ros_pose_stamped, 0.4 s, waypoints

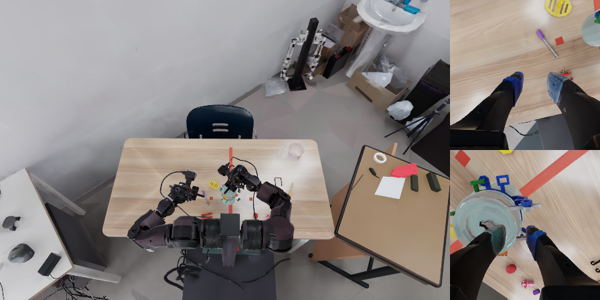R 321 -9 114, 11 12 -99, 80 -60 1, 22. L 261 192 186, 41 -11 -91, -27 -96 0, 26. Camera -195 22 1337, 51 1 -86, 2 -100 0
right_pose: {position: {x: 0.3211, y: -0.0089, z: 0.1141}, orientation: {x: -0.892, y: -0.444, z: -0.076, w: 0.031}}
right_gripper: {position: 0.0215}
left_pose: {position: {x: 0.2615, y: 0.1923, z: 0.1857}, orientation: {x: 0.967, y: -0.136, z: 0.215, w: 0.029}}
left_gripper: {position: 0.0258}

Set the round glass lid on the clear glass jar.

right_pose: {position: {x: 0.3198, y: -0.0089, z: 0.1196}, orientation: {x: -0.891, y: -0.446, z: -0.074, w: 0.037}}
right_gripper: {position: 0.0227}
left_pose: {position: {x: 0.2615, y: 0.1922, z: 0.1857}, orientation: {x: 0.967, y: -0.136, z: 0.215, w: 0.029}}
left_gripper: {position: 0.0261}
